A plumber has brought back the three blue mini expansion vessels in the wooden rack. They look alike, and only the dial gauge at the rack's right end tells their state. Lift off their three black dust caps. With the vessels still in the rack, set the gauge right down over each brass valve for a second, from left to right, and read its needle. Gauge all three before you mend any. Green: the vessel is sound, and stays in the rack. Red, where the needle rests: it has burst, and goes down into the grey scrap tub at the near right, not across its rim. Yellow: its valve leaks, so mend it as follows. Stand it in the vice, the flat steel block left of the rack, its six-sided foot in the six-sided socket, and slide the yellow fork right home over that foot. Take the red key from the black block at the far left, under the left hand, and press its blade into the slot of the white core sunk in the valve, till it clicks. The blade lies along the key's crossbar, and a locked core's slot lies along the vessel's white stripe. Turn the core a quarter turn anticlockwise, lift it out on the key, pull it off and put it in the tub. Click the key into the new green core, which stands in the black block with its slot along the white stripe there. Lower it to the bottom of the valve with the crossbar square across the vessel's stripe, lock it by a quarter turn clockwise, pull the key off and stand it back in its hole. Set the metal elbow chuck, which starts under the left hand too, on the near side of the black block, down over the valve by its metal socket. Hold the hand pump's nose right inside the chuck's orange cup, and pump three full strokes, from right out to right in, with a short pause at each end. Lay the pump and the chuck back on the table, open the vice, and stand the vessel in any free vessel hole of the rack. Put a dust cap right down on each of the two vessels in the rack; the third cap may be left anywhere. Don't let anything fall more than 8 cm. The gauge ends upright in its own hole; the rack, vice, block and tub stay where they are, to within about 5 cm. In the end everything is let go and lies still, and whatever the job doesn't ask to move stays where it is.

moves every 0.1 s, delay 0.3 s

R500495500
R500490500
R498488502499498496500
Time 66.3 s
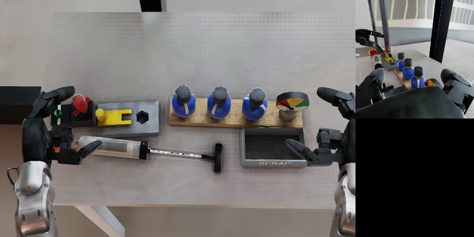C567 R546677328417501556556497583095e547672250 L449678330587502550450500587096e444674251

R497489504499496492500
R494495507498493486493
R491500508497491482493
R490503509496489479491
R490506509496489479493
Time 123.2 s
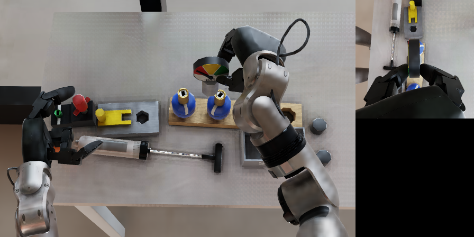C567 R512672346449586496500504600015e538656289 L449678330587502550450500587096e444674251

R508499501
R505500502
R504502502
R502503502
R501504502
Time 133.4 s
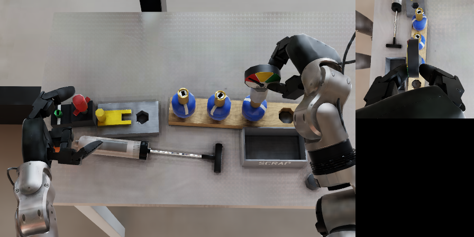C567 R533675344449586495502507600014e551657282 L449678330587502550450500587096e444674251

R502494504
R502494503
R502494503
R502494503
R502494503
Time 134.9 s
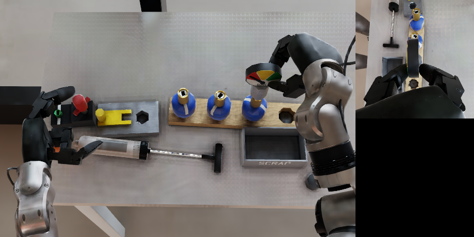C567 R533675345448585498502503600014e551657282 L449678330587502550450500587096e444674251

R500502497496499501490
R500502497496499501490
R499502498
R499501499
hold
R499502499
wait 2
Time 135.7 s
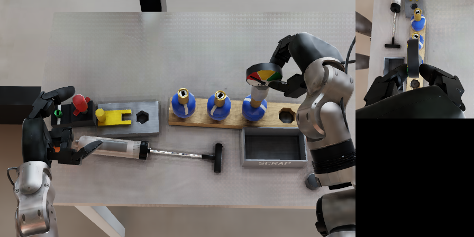C567 R534675345447585495501506600014e551657282 L449678330587502550450500587096e444674251

hold
hold
R500502500
R500503501
R500502501
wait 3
R499500500
R499500500500499501490
R499502500
R500504500
R501505500
R501506500
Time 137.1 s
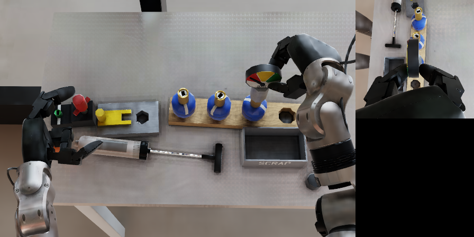C567 R533676345447585494500507600014e551657282 L449678330587502550450500587096e444674251

R501504500
R501502500
hold
hold
R500505499
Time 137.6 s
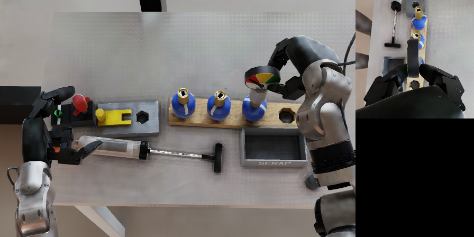C567 R533678345447585494500507600014e551657282 L449678330587502550450500587096e444674251

R500507499
R500509500
R500508500
R500509500
R500509500
R500507500
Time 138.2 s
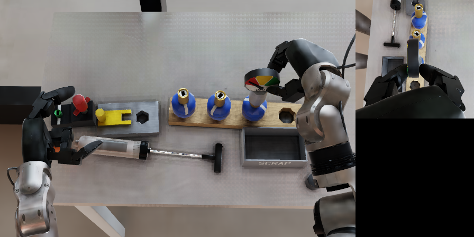C567 R533680345447585494500507600014e550658282 L449678330587502550450500587096e444674251

R500504499
hold
hold
hold
hold
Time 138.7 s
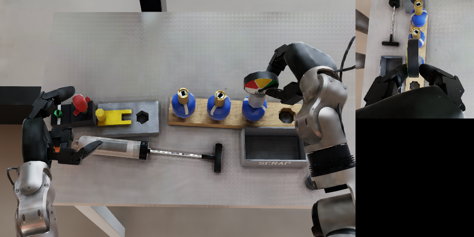C567 R533682345447585494500507600014e550659281 L449678330587502550450500587096e444674251

hold
hold
hold
hold
hold
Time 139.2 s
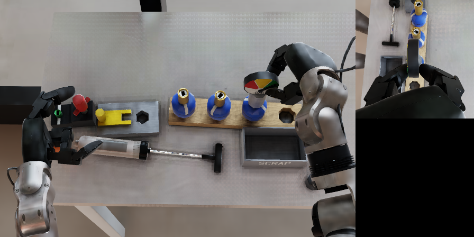C567 R533682345447585494500507600014e550659281 L449678330587502550450500587096e444674251

hold
hold
hold
hold
hold
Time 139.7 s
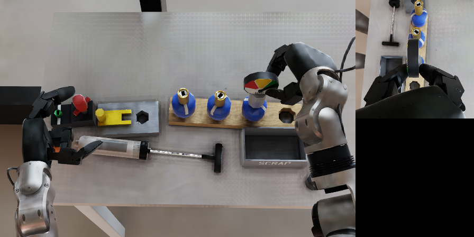C567 R533682345447584494500507600014e550659281 L449678330587502550450500587096e444674251

R500495500
R500489500
R501483500
R501479502
R500475503503499499490
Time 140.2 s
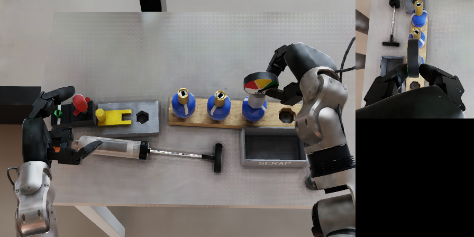C567 R533682344446584494500508600014e550659281 L449678330587502550450500587096e444674251

R501475503
R502477503
R502480503
R505485503
R508488502502501499490
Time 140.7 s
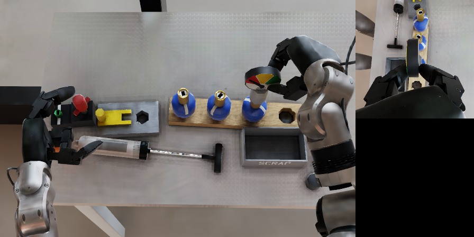C567 R533675344446584493499508600014e551657282 L449678330587502550450500587096e444674251

R515490502502502499490
R520491502502503499490
R530496500502504500490
R538501499501505500490
R533500500502504500490
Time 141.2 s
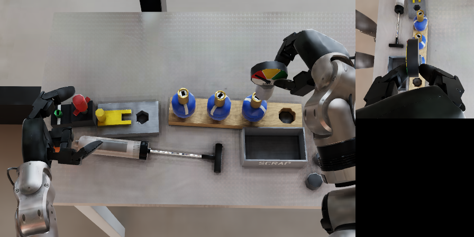C567 R536671344447584493501508600014e553655283 L449678330587502550450500587096e444674251

R524510502503503500490
R519523501503503501490
R516523502502503500490
R508522503
R503522504
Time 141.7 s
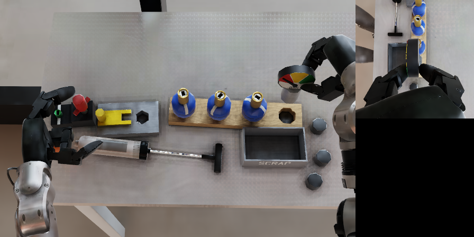C567 R548675342447585496506508599014e557655279 L449678330587502550450500587096e444674251

R502524503
R502516503
R502513502
R501511502
R501511502
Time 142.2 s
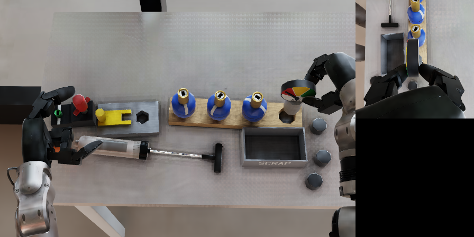C567 R551687342447585497508508599014e556658277 L449678330587502550450500587096e444674251

R501508502
R500507502
R500506502
R500506502
R501506502
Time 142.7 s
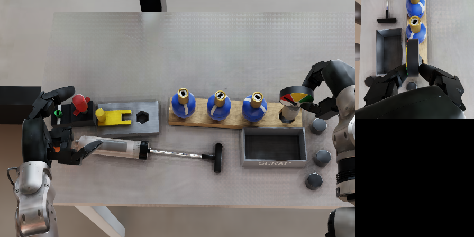C567 R551692342447585497508508599014e555659277 L449678330587502550450500587096e444674251

R500504502
R500501503
R500498503
R500497503
R499496504
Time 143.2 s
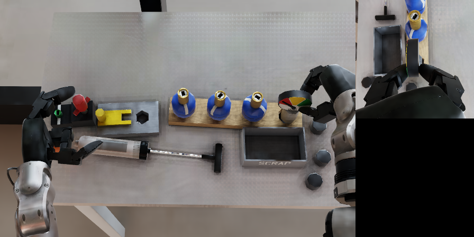C567 R551696342447585497508508599014e554659277 L449678330587502550450500587096e444674251

R499496504
R500497503
R500498502
hold
hold
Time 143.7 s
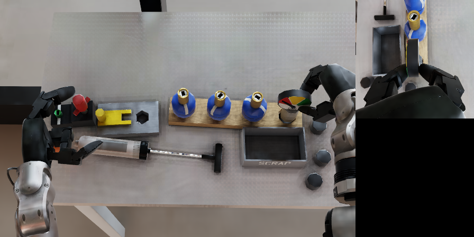C567 R551696342447585498508507599014e554659278 L449678330587502550450500587096e444674251

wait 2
R501500500499500502490
R502500501498500503490
R501503501499499503490
R501505500
R501508500
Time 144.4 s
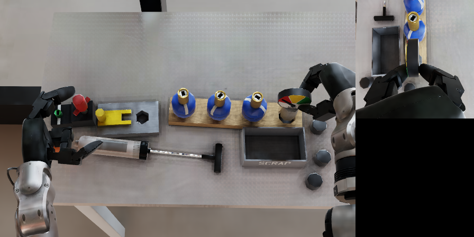C567 R551695343446584498507507599014e554659278 L449678330587502550450500587096e444674251

R500508500
R498507500
R498508500
R498508500
R498509500
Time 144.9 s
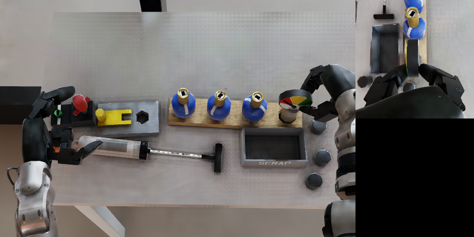C567 R552698343445583497507508599014e554658279 L449678330587502550450500587096e444674251

R498507499
R498504499
R498502500
R498502500
R498502499
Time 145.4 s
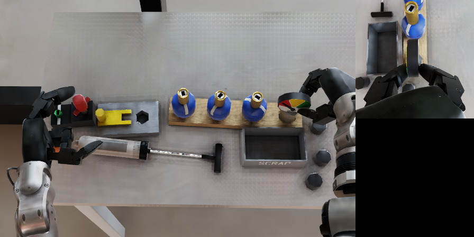C567 R552700343444583497507508599014e553658280 L449678330587502550450500587096e444674251

R498501499
hold
hold
hold
hold
